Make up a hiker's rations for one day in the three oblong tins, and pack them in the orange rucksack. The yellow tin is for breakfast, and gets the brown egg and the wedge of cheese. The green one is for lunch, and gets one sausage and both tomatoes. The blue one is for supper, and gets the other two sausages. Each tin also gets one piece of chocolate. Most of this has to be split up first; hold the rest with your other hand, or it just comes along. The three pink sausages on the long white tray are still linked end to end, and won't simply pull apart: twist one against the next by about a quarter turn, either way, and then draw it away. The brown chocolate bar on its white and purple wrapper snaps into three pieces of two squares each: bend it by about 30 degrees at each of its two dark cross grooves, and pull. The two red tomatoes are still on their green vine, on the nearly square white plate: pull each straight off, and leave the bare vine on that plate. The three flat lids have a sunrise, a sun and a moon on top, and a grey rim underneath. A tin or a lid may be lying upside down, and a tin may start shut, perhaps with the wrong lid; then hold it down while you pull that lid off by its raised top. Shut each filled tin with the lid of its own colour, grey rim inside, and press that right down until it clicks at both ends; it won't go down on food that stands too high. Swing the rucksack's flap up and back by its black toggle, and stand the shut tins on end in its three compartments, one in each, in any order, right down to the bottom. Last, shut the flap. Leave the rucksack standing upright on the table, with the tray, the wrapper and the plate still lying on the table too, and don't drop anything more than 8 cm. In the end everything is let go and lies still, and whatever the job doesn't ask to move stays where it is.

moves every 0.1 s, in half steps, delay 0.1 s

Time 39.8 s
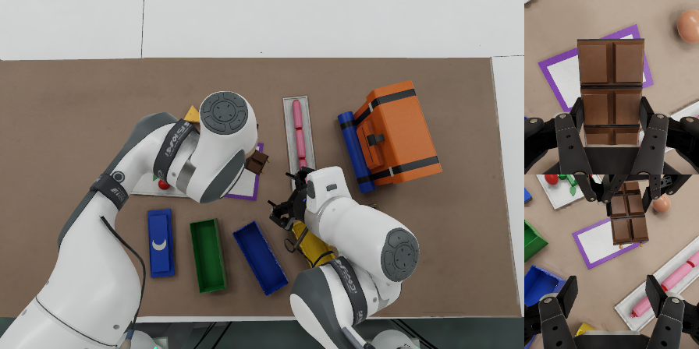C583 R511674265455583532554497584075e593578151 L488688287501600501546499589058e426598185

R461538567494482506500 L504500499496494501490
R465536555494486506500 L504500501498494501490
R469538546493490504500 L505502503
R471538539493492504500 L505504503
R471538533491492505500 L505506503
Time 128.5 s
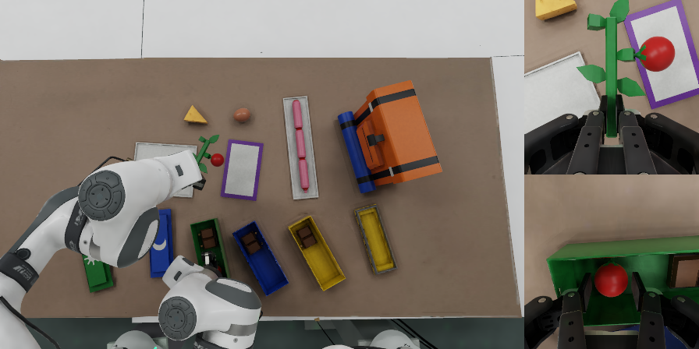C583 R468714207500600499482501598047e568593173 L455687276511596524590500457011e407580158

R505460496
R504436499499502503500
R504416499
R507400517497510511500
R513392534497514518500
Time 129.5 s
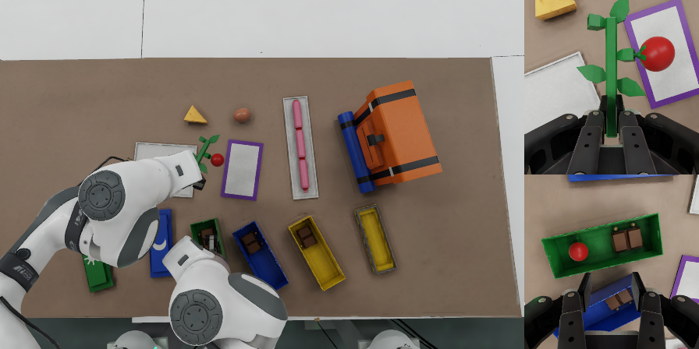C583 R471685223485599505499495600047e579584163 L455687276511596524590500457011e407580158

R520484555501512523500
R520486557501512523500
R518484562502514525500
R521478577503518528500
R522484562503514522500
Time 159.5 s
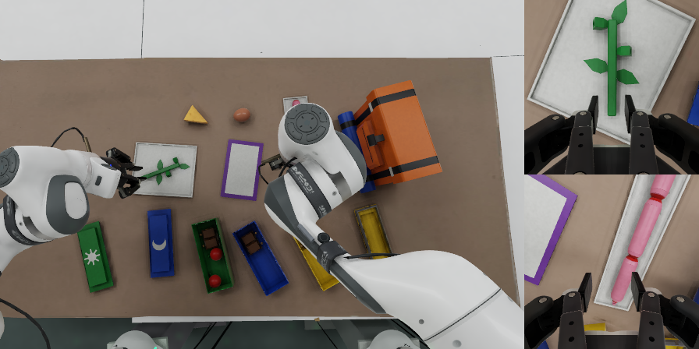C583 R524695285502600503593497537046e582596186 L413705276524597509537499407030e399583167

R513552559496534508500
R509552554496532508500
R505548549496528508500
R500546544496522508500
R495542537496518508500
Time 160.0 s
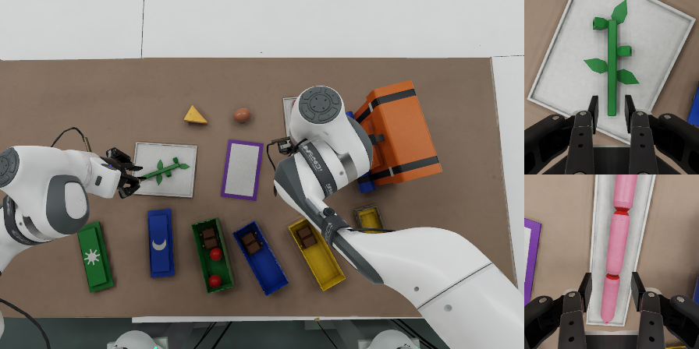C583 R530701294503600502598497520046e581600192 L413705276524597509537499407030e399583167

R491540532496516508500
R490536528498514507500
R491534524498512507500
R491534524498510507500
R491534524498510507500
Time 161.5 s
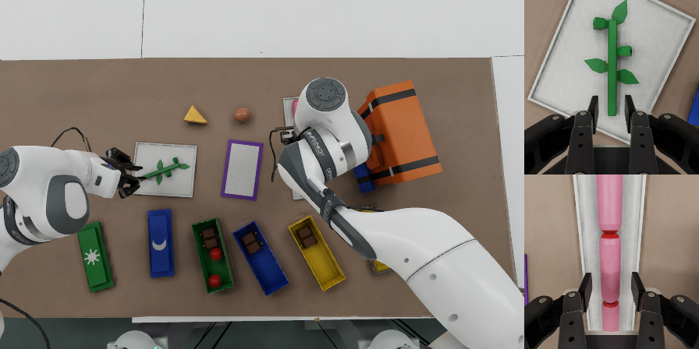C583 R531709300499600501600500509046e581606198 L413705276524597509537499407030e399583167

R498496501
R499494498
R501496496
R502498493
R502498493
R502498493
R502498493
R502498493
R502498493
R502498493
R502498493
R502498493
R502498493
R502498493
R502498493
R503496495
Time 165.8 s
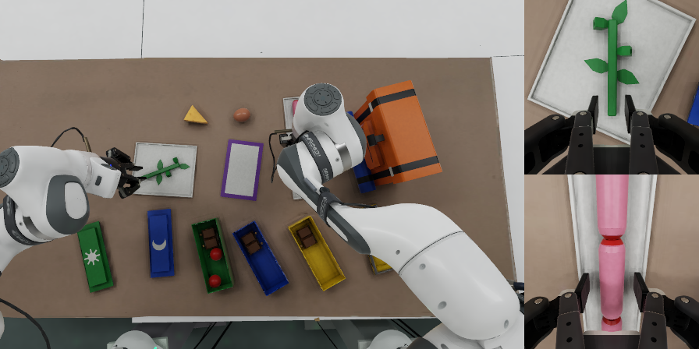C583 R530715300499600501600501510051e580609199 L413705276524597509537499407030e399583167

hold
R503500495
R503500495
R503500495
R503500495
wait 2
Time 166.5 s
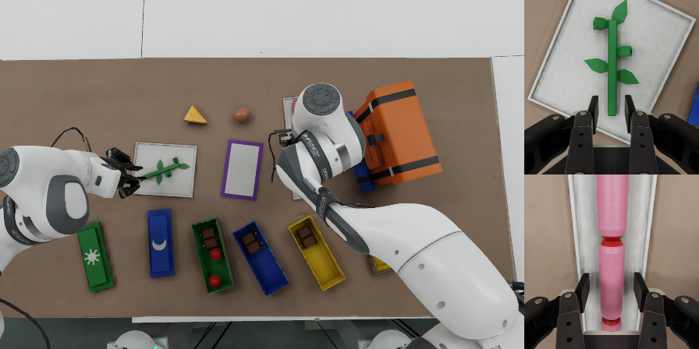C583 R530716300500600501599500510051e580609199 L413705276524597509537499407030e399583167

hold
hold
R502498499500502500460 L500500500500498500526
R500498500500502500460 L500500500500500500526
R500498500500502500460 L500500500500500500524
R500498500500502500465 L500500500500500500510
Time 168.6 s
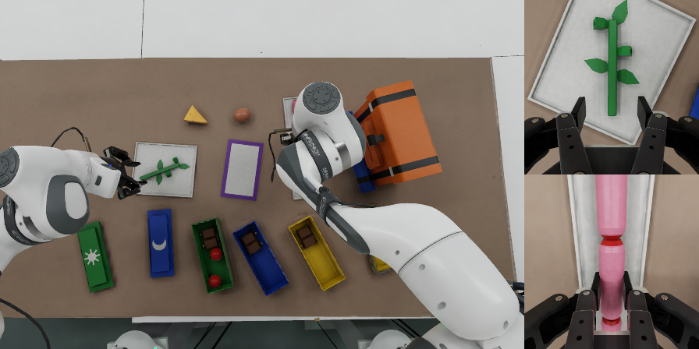C583 R530714300500600500600500510025e580608199 L413705276524597509537499407056e399583168

R471434463498500507490 L503498497
R461438445499502509490 L510490493498492501500
R453446431497502511490 L517482488494488500500
R446454418496502514490 L522474484492484501500
R441458408495502516490 L528462476489480499500
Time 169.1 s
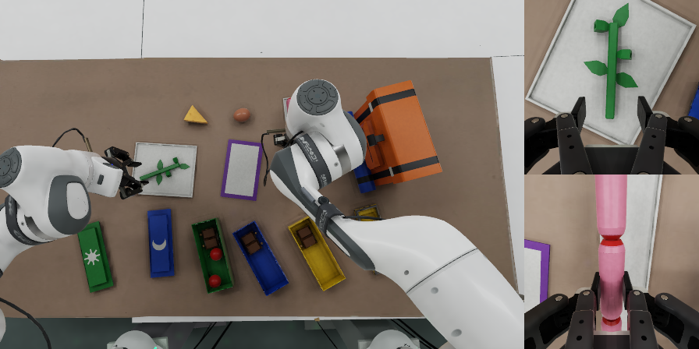C583 R524703296498600502599502510025e580604195 L415705276524597509541498409056e399583167

R440462404495502518490 L531450471485476500500
R439466402497502518490 L531440467483474499500
R459478425499502515490 L521448474487482500500
R457482426499502515490 L521448472487482500500
R452482423499502517490 L522452472485478500500
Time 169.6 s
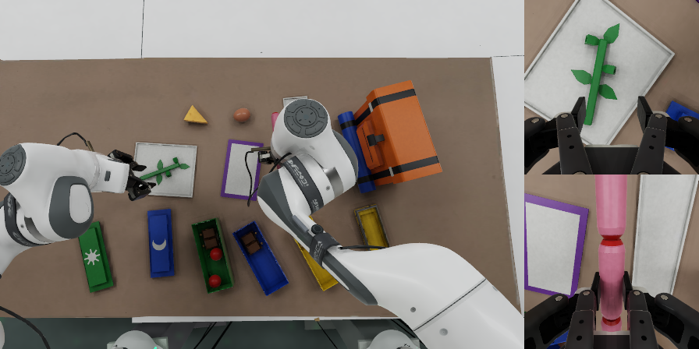C583 R513697283492600500599508510025e580597187 L421700273525597505554490417056e400582164

R443480415499504517490 L528450468482474502500
R456484430499504515490 L521456474486482502500
R455482426499504515490 L521454474486480502500
R451482425499504517490 L522452472485478500500
R445482419499504517490 L526450469484474501500
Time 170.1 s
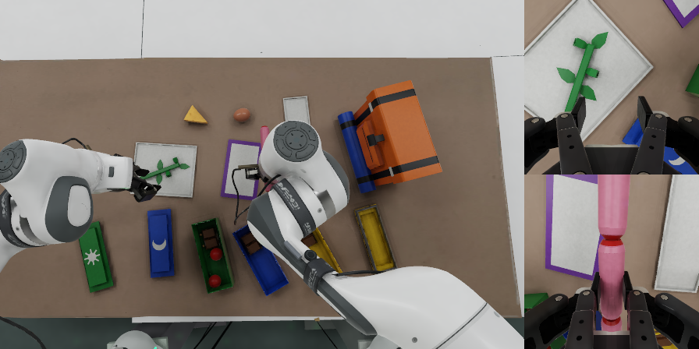C583 R504694272487599498599513510025e580593182 L426694269526597500566482427056e401581161

R457484432500504515490 L519456475488482502500
R456484428500502515490 L523454474488480502500
R453484427501504516490 L524454471485478500500
R446482418499504517490 L529450467484474501500
R461486433500504515490 L523458474487480500500
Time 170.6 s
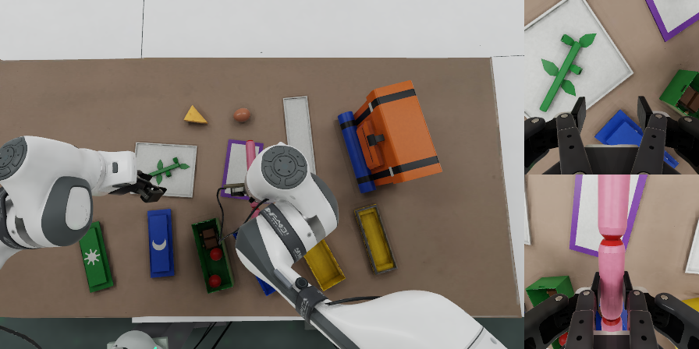C583 R494692261481598498598519510025e580590177 L432689266527596496576476440056e402580158

R459486431500504515490 L525456473487480500500
R456484428499504515490 L528456470485478499500
R449484420499504517490 L535452466482474497500
R462486434500504515490 L529456472487480498500
R460486433500504515490 L533456471487478498500
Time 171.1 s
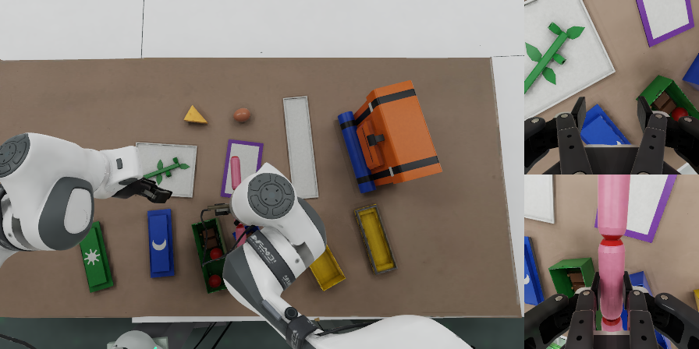C583 R484690250475597497596525510025e579588172 L437684262527596491585472455056e403579156

R458486429500506515490 L538456469486476496500
R450484424499506517490 L543454465484472495500
R463488436500506513490 L537458471487478494500
R462488434500504513490 L540460468487478494500
R460486433500506513490 L543460465485474492500
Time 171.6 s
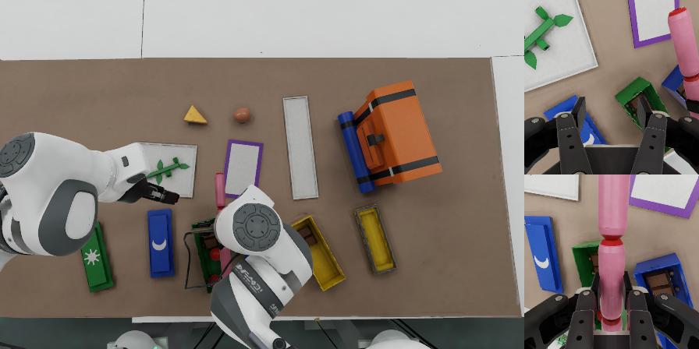C583 R474688239470595497595530510025e579586168 L443680259529595488590469471056e403579154

R455486431500506515490 L547462464483472493500
R467488443500506513490 L538464469487480494500
R475490447499504511490 L542472468486478494500
R480490456499504511490 L544478467486476494500
R481490460501506510490 L547482464486476494500
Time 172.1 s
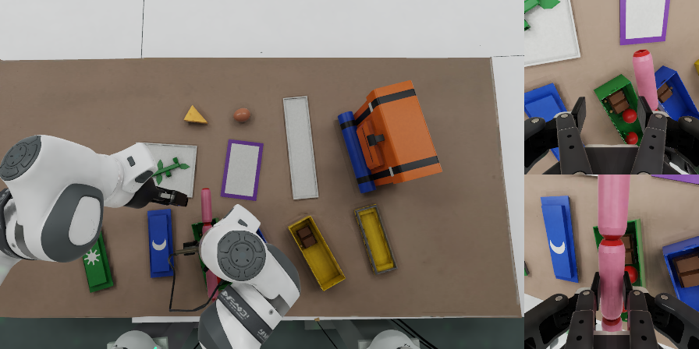C583 R466687229466594496594534509025e578585166 L449677255532594485593466488056e404579153

R484490463501506510490 L541484466487480494500
R493492473501506508490 L534490468489484493500
R502492480500506506490 L524494471492486494500
R507492489500506506490 L521498472492488494500
R508492491500504506490 L519498475494490496500
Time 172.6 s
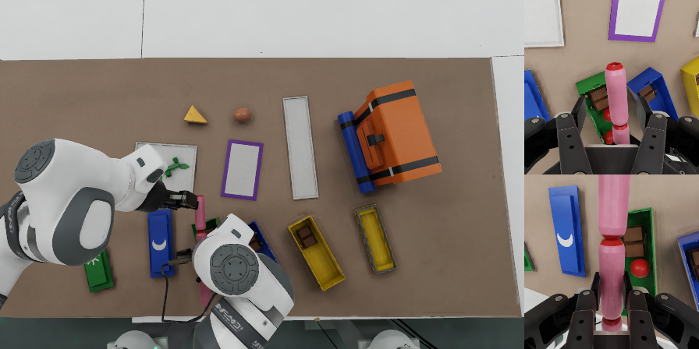C583 R462687225465593497593536509025e577585165 L455677252535592483594465501056e405579152

R508492491500504506490 L522498476494490496500
R508492491500504506490 L522500478494490496500
R510494493 L519498481496492495500
R511496494 L514496485498494494500
R508498498 L511492488501496496500
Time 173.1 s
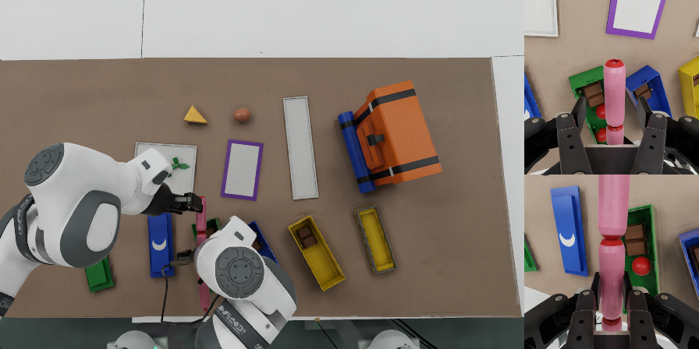C583 R463686224463593497592537507025e578585163 L458679250536592481593465506056e405579152

L509492489
L509490489
R497502503 L509490489
R494502502 L505490490
R494502502 L501490491
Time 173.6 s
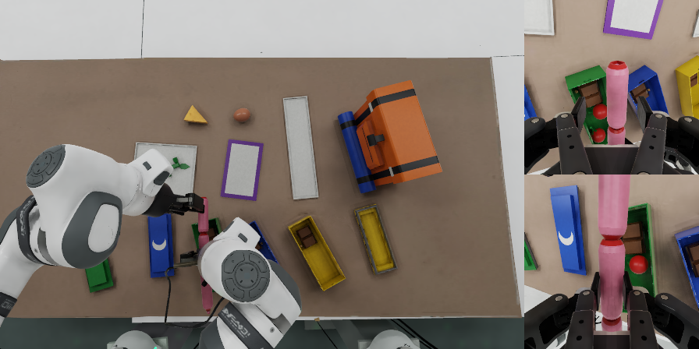C583 R464686223462593498592538507025e579584162 L459679250537591482593464507056e405579152

R494502500 L500492494
R494502502 L499496496
R494502502
R497502503
R497502503
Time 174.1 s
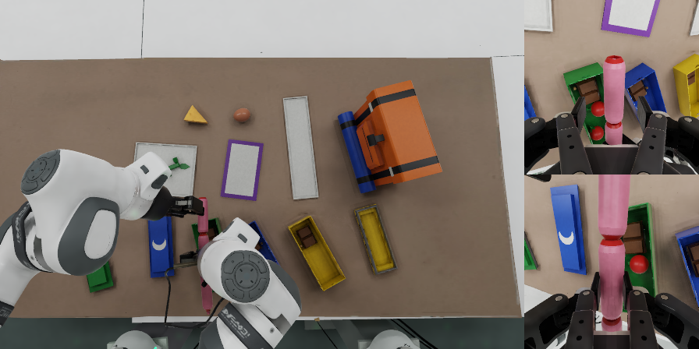C583 R464685223462593498592538508025e579584162 L459677248538591483593463508056e405578150

R494502502
R494502502
R494502502
R494502502
R494500502
R494500502
R496498501
hold
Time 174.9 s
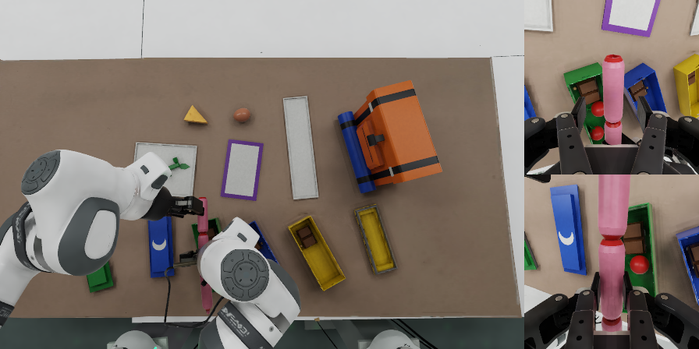C583 R464686223462592497592538507025e579584162 L459678248538591483593463508056e405578150

hold
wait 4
L503506503
L505512503497500499500
L510520499
L514528498
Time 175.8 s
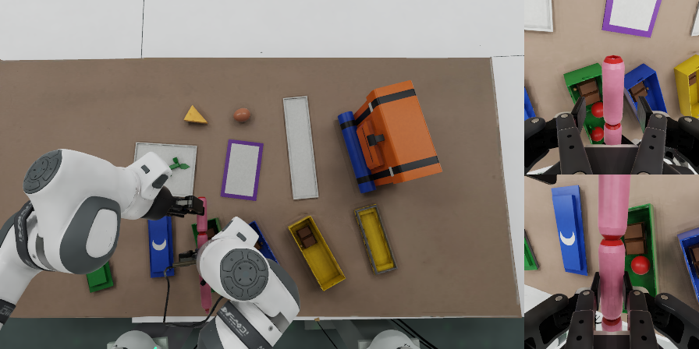C583 R463686224462592497592538507025e579584163 L459679249538591482593463508056e405578151

L511524496
L513524494
L510522493
L510520491
L510518491
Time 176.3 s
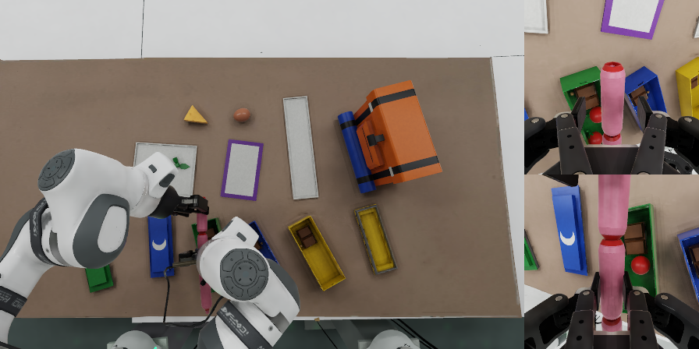C583 R463686224462592497592538507025e579584163 L461683249538591481592463509056e405579153

L509518489
L509518489
L507518489
L506514492
L504508492
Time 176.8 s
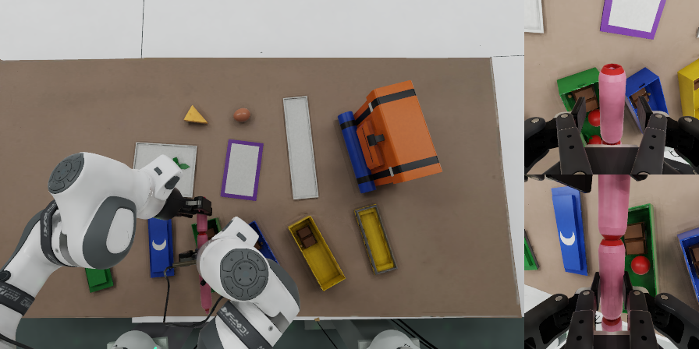C583 R463686224462592497592538507025e579584163 L462686248538591481592463509056e406579154

L503504495
L503502495
L503502495
L502502493
L500502494
L501502496
hold
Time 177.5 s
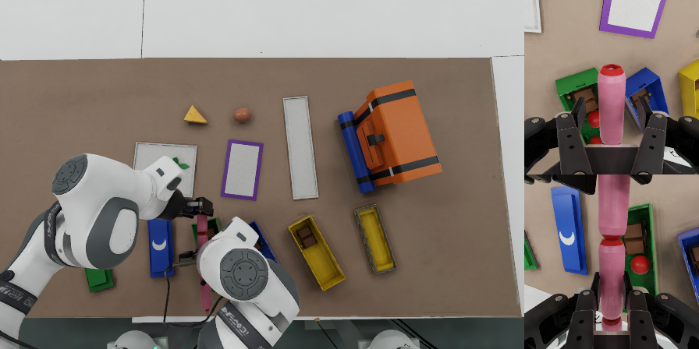C583 R463686223462592497592538507025e579584163 L463687248538591481592463509056e406579154

hold
hold
L497498499
L497498499
L497498499
L497498499
L497498499
L497498499
L497498499
L497498499
L497498499
L497498499
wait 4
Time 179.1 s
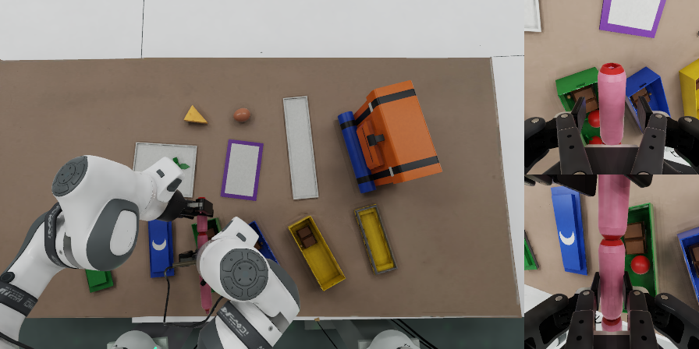C583 R463686223462592497592538507025e579584163 L463687247538591482592463508056e406579154

hold
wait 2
L500500500500500500460
L500500500500500500460
L500500500500500500460
L500500500500500500464
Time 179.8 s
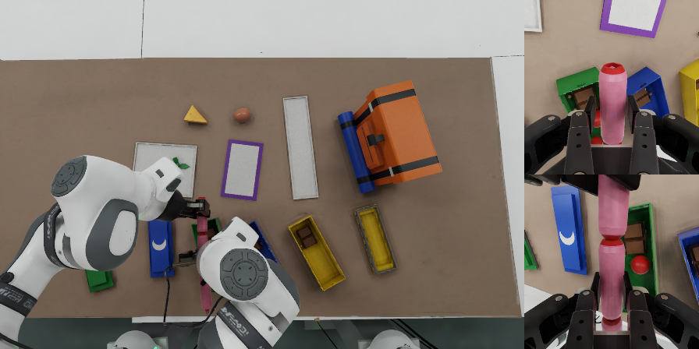C583 R463686223462592497592538507025e579584163 L463687247538591482592463508031e406579154

L500500500500500500475
L500500500500500500475
L500500500500500500475
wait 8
R501500502500500506490 L500500500500500494490
R501500502500500513490 L502498499502500487490
R498500501498502526490 L502498499507500475490
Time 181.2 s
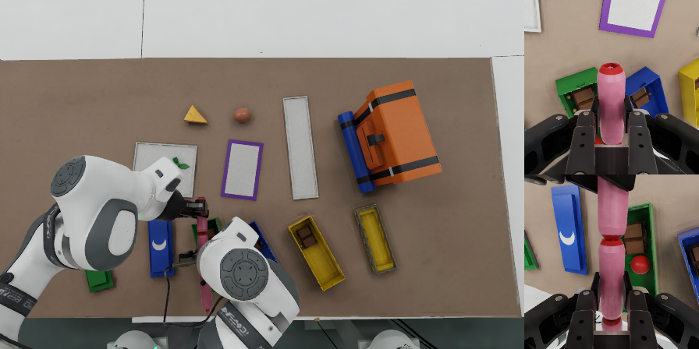C583 R463686223461592497592539507026e579584162 L463687247540590482592461508026e406579153

R498500501498502539490 L502496499510498465490
R498500501500502546490 L502496499512498458490
R500500500501502548490 L502494499511498455490
R499500498501502548490 L503496501508498453490
R501498497501502548490 L503496503506498454490
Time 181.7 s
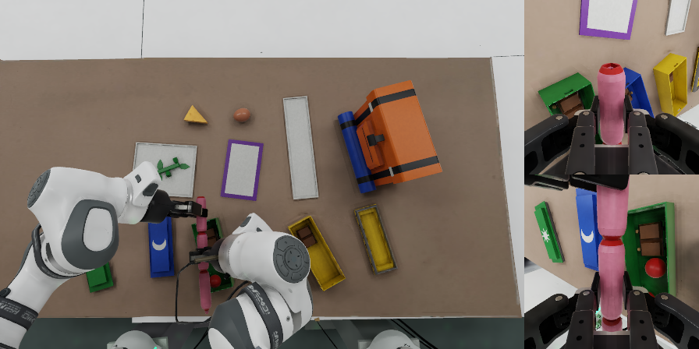C583 R463685224439579494579562505025e581583161 L463686248561578487579439505026e404578152

R499498498501502548490 L504496505504500453490
R500498500498504547490 L503496510503502451490
R502498499498502547490 L505500515501502449490
R504500499496502545490 L505504522501502449490
R504504499495500537490 L503506528499502458490
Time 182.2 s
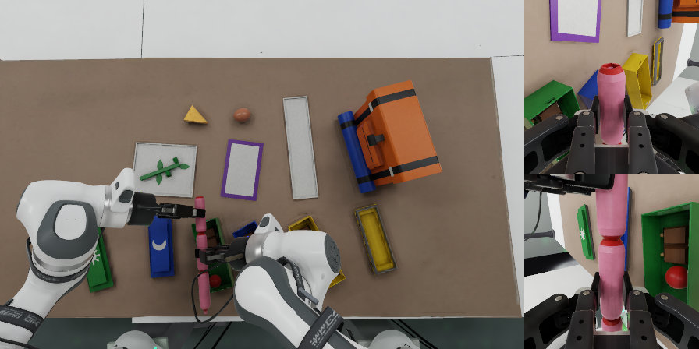C583 R462684224417555495555584505025e583582162 L463684248582556492556417503026e402579154

R501506497495500529490 L500510534498504469490
R497508499495500504490 L496512539499504496490
R495510497497500484490 L491512545497502518490
R494508496500500466490 L489512550496502535490
R495510491500500454490 L487512550494502548490
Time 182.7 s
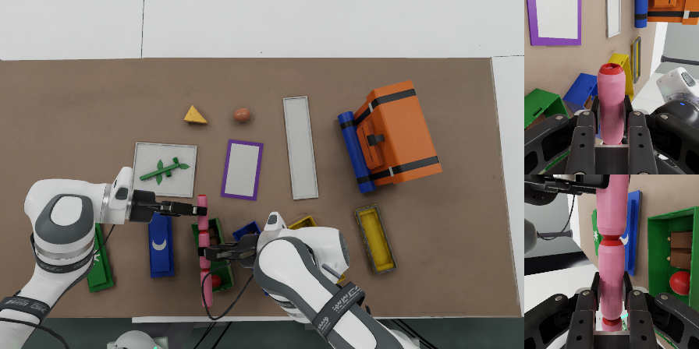C583 R463684225412548494547588505025e584583163 L465684249588546491546411503026e401580160

R494506487499502465490 L485508545496500539490
R493500492500504468490 L492502534495500537490
R497502499502504468490 L497504522493502538490
R500504506502504468490 L499504517493502538490
R496504508502504468490 L504500518493502538490
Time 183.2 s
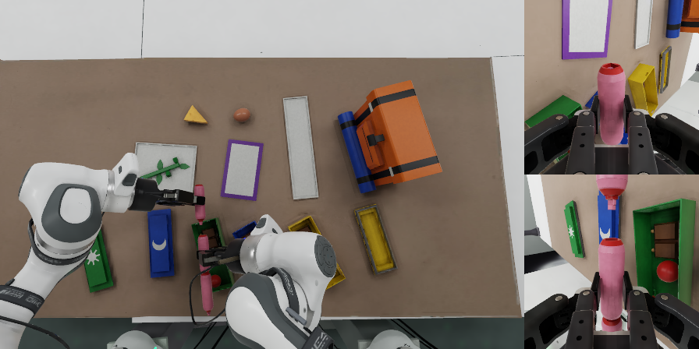C583 R463685223426567494567574507025e583582160 L462686256576565491565424504026e402580160

R496502508502504468490 L502500520494502540490
R497502509501506477490 L501502516493502532490
R495502510500506487490 L502500512496502520490
R497502509498504494490 L501502508495500512490
R497504511 L498506507495500510490
